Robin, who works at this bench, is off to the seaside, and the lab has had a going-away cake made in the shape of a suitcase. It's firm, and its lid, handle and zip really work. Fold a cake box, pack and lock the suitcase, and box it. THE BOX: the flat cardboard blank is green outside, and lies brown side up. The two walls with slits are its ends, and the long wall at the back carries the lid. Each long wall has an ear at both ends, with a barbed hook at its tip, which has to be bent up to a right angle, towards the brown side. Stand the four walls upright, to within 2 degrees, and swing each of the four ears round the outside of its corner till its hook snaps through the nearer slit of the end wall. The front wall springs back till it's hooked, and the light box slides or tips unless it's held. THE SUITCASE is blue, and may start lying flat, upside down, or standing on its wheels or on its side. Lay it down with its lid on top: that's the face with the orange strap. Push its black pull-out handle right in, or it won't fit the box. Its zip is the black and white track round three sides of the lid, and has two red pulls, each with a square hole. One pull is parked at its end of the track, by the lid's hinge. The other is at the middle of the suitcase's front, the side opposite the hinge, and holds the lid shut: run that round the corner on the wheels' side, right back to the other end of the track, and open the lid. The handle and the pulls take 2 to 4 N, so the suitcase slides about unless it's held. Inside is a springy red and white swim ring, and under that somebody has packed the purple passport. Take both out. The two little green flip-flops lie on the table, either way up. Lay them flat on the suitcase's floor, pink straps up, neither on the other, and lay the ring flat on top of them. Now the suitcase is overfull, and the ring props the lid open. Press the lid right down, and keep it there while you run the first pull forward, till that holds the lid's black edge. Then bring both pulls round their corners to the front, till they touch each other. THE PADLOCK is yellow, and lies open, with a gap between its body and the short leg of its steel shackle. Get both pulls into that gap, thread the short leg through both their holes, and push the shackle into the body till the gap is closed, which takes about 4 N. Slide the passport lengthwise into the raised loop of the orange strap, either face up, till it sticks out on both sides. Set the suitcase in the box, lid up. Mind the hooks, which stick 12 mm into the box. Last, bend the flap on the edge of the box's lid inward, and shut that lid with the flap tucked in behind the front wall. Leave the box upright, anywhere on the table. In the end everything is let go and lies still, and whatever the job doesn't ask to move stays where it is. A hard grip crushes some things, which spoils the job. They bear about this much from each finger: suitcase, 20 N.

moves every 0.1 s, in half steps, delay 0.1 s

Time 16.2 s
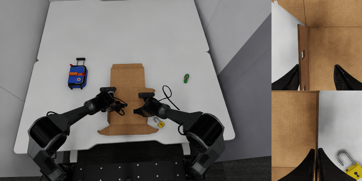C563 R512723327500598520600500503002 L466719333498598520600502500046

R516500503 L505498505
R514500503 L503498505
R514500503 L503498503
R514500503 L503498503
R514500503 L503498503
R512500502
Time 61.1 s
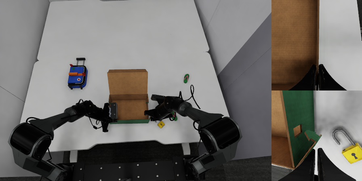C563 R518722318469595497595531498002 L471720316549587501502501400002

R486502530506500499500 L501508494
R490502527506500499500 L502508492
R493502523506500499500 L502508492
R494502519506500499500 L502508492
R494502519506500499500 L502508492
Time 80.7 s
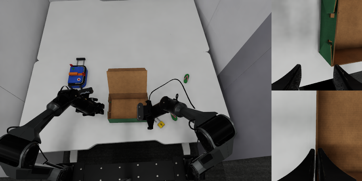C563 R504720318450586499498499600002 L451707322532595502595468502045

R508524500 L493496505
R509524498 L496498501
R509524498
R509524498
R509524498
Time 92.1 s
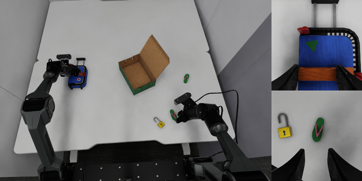C563 R554704319485595527585499552030 L402721391499591542600501501052

R504502499
R504502499
R504504499
R502502498
R502502500
hold
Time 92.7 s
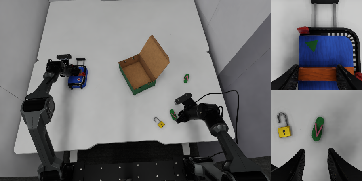C563 R555704319485595527586499551030 L402721391499591542600501501052

hold
L501480488
L503458478
L515454458500508500500
L527448449502518500500
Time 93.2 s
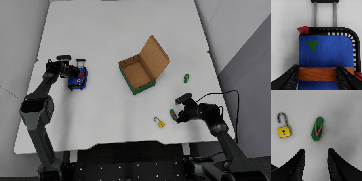C563 R555704319485595527586499551030 L403721389499592540600501500052

L540452447506528499500
L549456451511534498500
L544460464515530499500
L544460464515530499500
L547462463515532499500
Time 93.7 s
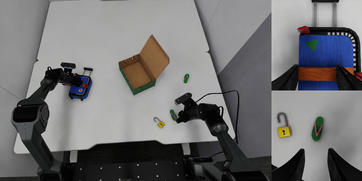C563 R555704319485595527586499551030 L411719372508594534598499480052

L542462468515530499500
L544466466515530499500
L547466461515532499500
L542468466515528499500
L545468462513530499500
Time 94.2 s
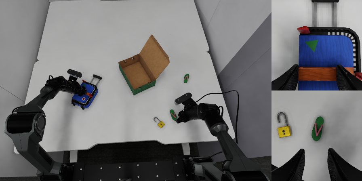C563 R555704319485595527586499551030 L421718359516593532590499457052

L547470461513532499500
L544472464513528499500
L545474461513530499500
L548474457511530496500
L543474462511528496500
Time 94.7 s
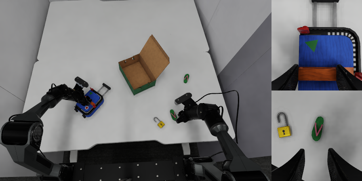C563 R555704319485595527586499551030 L430717346524593528578498437052

L545476461511530498500
L548476455509532498500
L546478459509528498500
L553478460507530495500
L560480460507534495500
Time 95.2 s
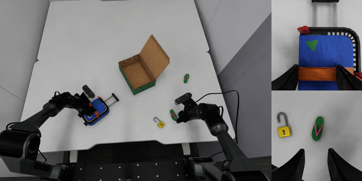C563 R555704319485595527586499551030 L439717334531592523561499421052

L554480468507528495500
L563480474505530497500
L572480479505534497500
L563480485505528497500
L569480500505530497500
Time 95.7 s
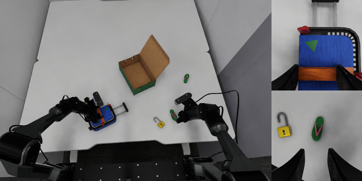C563 R555704319485595527586499551030 L451716325536592516541500409052

L579482513505530497500
L578482519505530497500
L580482519505532497500
L578482517505532497500
L576482516505532497500
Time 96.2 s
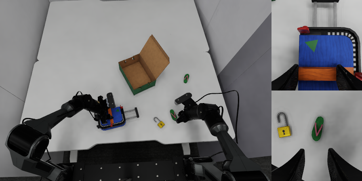C563 R555704319485595527586499551030 L466716325539592508521500402052

L552484513505520497500
L542490513503516497500
L538496514502514498500
L540498515504516499500
L532494513505512497500
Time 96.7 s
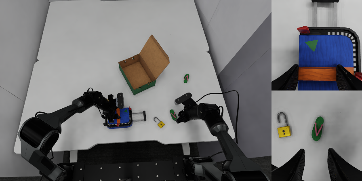C563 R555704319485595527586499551030 L476717326540592502507499400052

L520496512505508497500
L512498513503504497500
L511500515
L511500515505498495500
L511496515505498495500
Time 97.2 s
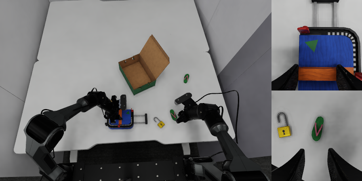C563 R555704319485595527586499551030 L478721325539592499501499400052

L511496515505496495500
L510500512503498495500
L510500512503498495500
L508498510
L506498509
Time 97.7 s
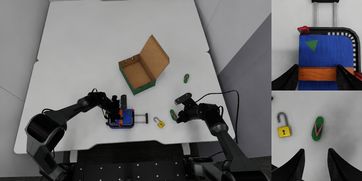C563 R555704319485595527586499551030 L479721326540592500500500400052

L504498509
L504498509
L504498509
L505498507
L503498507
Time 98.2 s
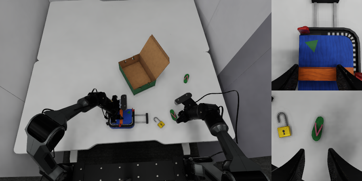C563 R555704319485595527586499551030 L479721326541591501500501400052

L501498506
L501498506
L501498506
L501498504
L501498504
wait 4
L500498500500500500531
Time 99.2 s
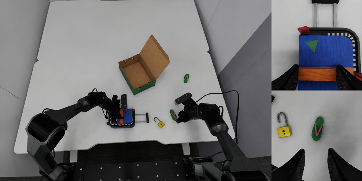C563 R555704319485595527586499551030 L479721327541591501501501400052

L500498500500500500531
L498500498500500500518
L497500493
L497474493
L498446491
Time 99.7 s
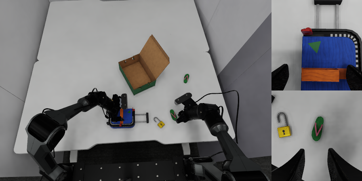C563 R555704319485595527586499551030 L480721328542591503502502400082

L486426489498498502500
L475420482497494503500
L451444469497486503500
L433466457497478505500
L421486448494474507500
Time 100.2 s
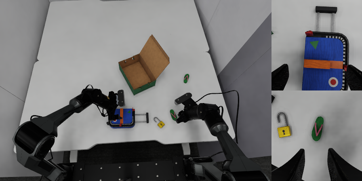C563 R555704319485595527586499551030 L478708327542590505506502400082

L419498446494472507500
L421500446499470506500
L423502447501470504500
L428512464501482506500
L433522480499494506500
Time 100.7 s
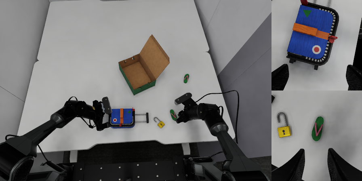C563 R555704319485595527586499551030 L461706315538592511528500404082

L447530511501518506495
L458536532501536506495
R485504505500484500540 L467540542500546502494
R469508510500468500540 L470542547498550498494
R456510513500458500540 L482528527499536496494
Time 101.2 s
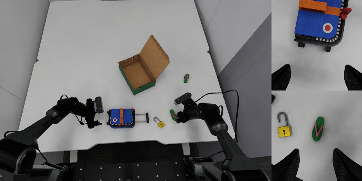C563 R554704319484595526584499554054 L450712320536593507514502401075

R450512514500454500522 L492514507498520498494
R448512515500454500509 L501504494496508499494
R446512515502454500500 L502502490494504499494
R446514513502454500500 L502502490494502499494
R445516511503452503500 L502502490496502499494
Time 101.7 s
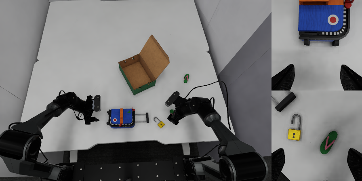C563 R545707322477596518563501577085 L448715324538593504503503400064

R445516509503452503500 L504500493496502499494
R443516506503454503500 L501500496498502500494
R444516504503454503500 L500500498498500500494
R442518504503454503500 L500500500500500500494
R446518503503456503500 L500500500500500500494
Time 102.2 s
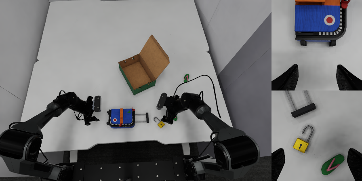C563 R535711323471595510538502593085 L448715323538593502502501400054

R451516500503462503500 L500500500500500500494
R459514500503468503500 L500500500500500500494
R474508499503480503500 L500500500500500500494
R478506499503484503500 L500500500500500500494
R478506497504484501500 L500500500500500500494
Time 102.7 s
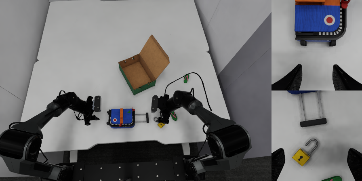C563 R527714323467594503513501599085 L448715323538593502502501400042

R478506497502484500500 L500500500500500500494
R478506497502484500500 L500500500500500500494
R478506497502484502500 L500500500500500500494
R478506495502484502500 L500500500500500500494
R482504496502488502500 L500500500500500500494
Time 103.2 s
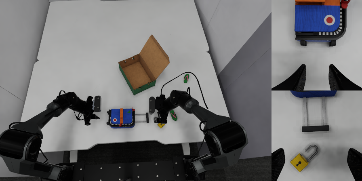C563 R523716323466594501503500600085 L448715323538593502502501400030

R488502498502492500500 L500500500500500500494
R492500498 L500500500500500500494
R494500499 L500500500500500500494
R494500499 L500500500500500500494
R494500499 L500500500500500500494
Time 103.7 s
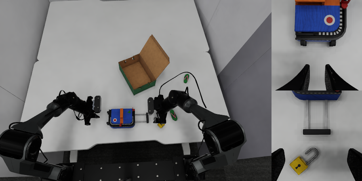C563 R522716323466594500499500600085 L448715323538593502502501400019

L500500500500500500494
hold
hold
hold
hold
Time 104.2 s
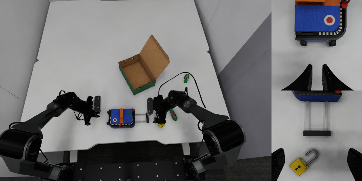C563 R521716323466594500499499600085 L448715323538593502502501400013

R492526500 L510528500
R484548501 L520550500
R485544501 L518548502
R487544495498502502495 L516548501
R487542493498502502495 L515544499502502500500
R487542493498500500495 L515544497
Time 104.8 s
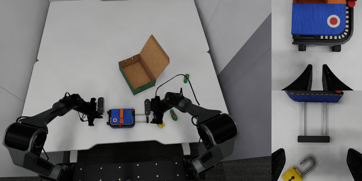C563 R518723324465594501498498600082 L451723323538592501502500400013

R491538494 L513538497
R495524493 L509526498
R498520491 L509518496
R500520490 L509514496
R500524490 L511512494
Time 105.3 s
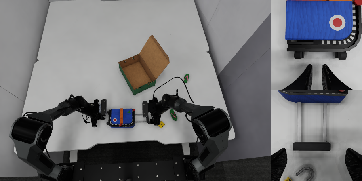C563 R516729325466594501498498600079 L453728323539592501501501400013

R500520490 L509510496
R500518490 L509512496
R502518488 L511512496
R504518489 L513512499
R504514489496502499495 L509508498
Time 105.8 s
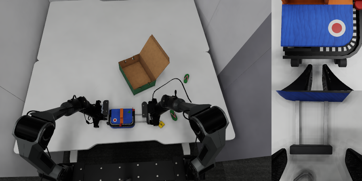C563 R516732325466594501498498600079 L456730323539592501501500400013

R504508489496502499495 L504504499
R504506491496500499494
R504504489496500499494
R504504489496500501494
R504504491498500500494
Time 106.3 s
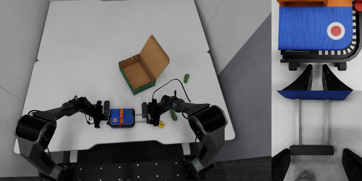C563 R516733325466594501498498600070 L457730323539592500500500400013

R503502495498500500494
hold
hold
hold
hold
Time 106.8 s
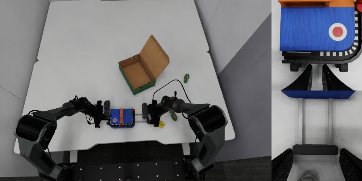C563 R516734324466594500498499600063 L457731323538592501501501400013

hold
R500500500500500500495
R500500502500500500495
R500500502500500500495
hold
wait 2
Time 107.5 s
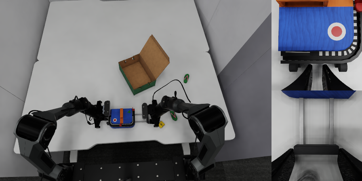C563 R516734324466594500498499600058 L457731323538592501501501400013

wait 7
R482498500
R465498499
R453498498 L502500500
R446498497502502502500 L504500499
R441496498 L507500497
R440496495 L509498496500502500500
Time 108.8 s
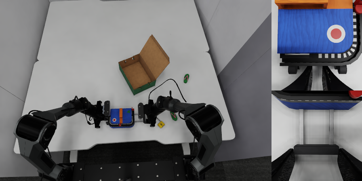C563 R510734324466594500498499600058 L457731323538592501501501400013

R442496496 L511498496
R446494495 L513498495
R456494495 L513498495
R462494494501500504500 L513498495
R464492494 L513496495
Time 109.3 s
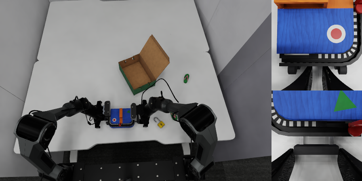C563 R502734323466594500498499600058 L457731323537593502501501400013

R464490494503498505500 L513496495
R468490495 L513498495
R470490496503498505500 L511496494
R470488496503498505500 L509496498
R464486496503498507500 L509498498
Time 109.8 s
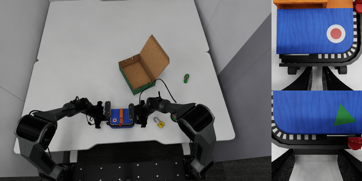C563 R500734323466594500498499600058 L457731322537593501500501400013

R460486496505498507500 L509498498
R462486496505498507500 L509496498
R462486496505498507500 L509496498
R462486496505498507500 L509498498
R462486496505498507500 L509498498
R462486496505498507500 L509496498
R462486496505498507500 L509496498
R462486496505498507500 L509496498
R462486496505498507500 L509496498
R462486496505498507500 L509496498
R462486496505498507500 L509496498
R472490498503498505500 L504498499
R482494498502498502500 L500500500500500500500
R488496498 L480480498500496500500
R496500499500500500500 L458458495500492500500
R498500500 L456458497500492500500
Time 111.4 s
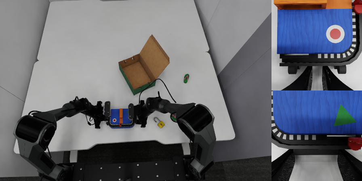C563 R499734323466594500497499600058 L457731322537593502501502400013

L465464491498478502500
R498500500 L481468486498464502500
R500500500 L490466481498454500500
L493464486500452500500
R500500500500502502500 L494466491502450500500
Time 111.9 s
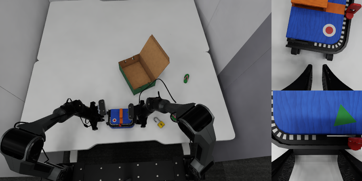C563 R499734323466594500497499600058 L453721319538592507518500402013

R502500500 L496466491502450500500
R505506497498502500500 L500470492502450500500
R508512491497500497500 L502472492502450500500
R511516488495500497500 L508478493502450500518
R514522484493500494500 L511480494504448499518
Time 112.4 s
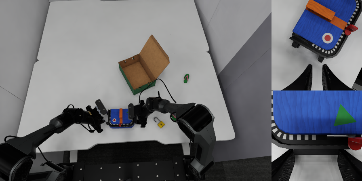C563 R499734323466594500498499600058 L455714315533592519553499415017

R514520484493500494500 L520486494506448499508
R514520484493500494500 L524488495509448498500
R514520484495500495500 L529490498509450496500
R513520486495500495500 L533492499509450496500
R514520484493500494500 L535494497509450496500
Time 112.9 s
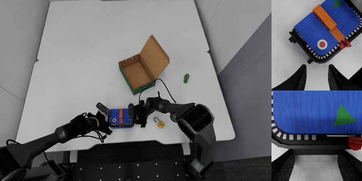C563 R499734323466594500498499600058 L460712311524592530577501436030

R514520484493500494500 L535496497509448498500
R514520484493500494500 L535496499509448498500
R514520484495500495500 L535494501509448498500
R511520486495500495500 L521494507506466499500
R514520484493500494500 L519496506506468499500
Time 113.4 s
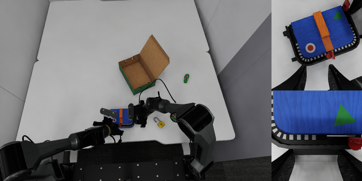C563 R499734323466594500498499600058 L469711308514590541594501466030

R514520484493500494500 L518496504506470501500
R514520484493500494500 L520496504506470501500
R513520486495500495500 L512496509506480501500
R513520486495500495500 L510496508504482501500
R513520486493500494500 L509496508504484501500
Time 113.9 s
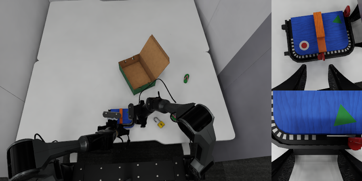C563 R499734323466594500498499600058 L474711306506589545599500487030

R514520484493500494500 L510496508506482501500
R514520484493500494500 L513498507506480501500
R511520486495500495500 L513498507506480501500
R513520486495500495500 L508496510505486503500
R513520486495500495500 L501496513503492503500
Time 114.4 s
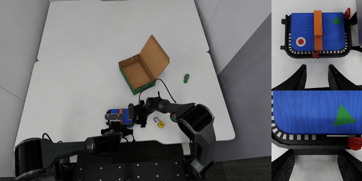C563 R499734323466594500498499600058 L477711305501589546600499500030

R513520486493500494500 L499496514
R514520484493500494500 L497498514
R514520484493500494500 L497498514
R513520486495500495500 L498498512
R513520486495500495500 L496498511
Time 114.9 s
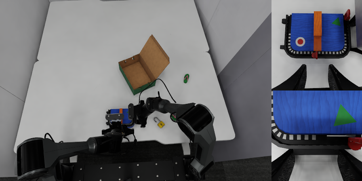C563 R499734323466594500498499600058 L478711305500588547600500502030

R513520486493500494500 L496498509
R514520484493500494500 L498498508
R514520484493500494500 L499500504
R511520486495500495500
R511520486495500495500
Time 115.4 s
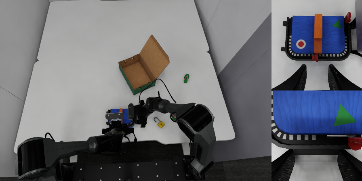C563 R499734323466594500498499600058 L477711306499588547600500502030

R513520486495500495500
R513520486493500494500 L501518506500500500495
R513520486493500494500 L499530512500500500495
R513520486493500494500 L501534515500500498494
R513520486495500495500 L502534511498500498494
R513520486495500495500 L502530509498500498494
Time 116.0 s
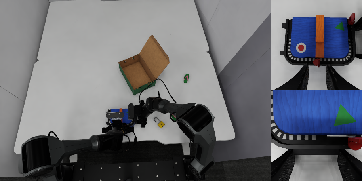C563 R499734323466594500498499600058 L477714309498588548600501502023

R513520486495500495500 L501526506498500498495
R513520486493500494500 L501522504
R514520484493500494500 L502520502
R514520484493500494500 L500520502
R513520486495500495500 L499522504
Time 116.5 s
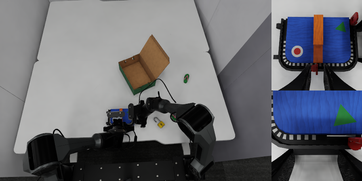C563 R499734323466594500498499600058 L478718310498588548600501502017

R511520486495500495500 L500518502
R513520486493500494500 L500512498498500500495
R513520486493500494500 L501506496498500500495
R513520486493500494500 L499504496498500498495
R511520486495500495500 L499504496
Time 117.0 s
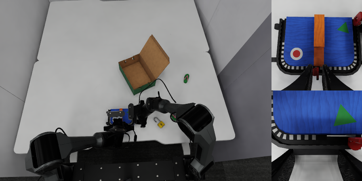C563 R499734323466594500498499600058 L477720312498588548600501502011

R511520486495500495500 L501504496
R513520486495500495500 L501502496
R513520486493500494500
R513520486493500494500
R514520484493500494500 L500500500500500500495
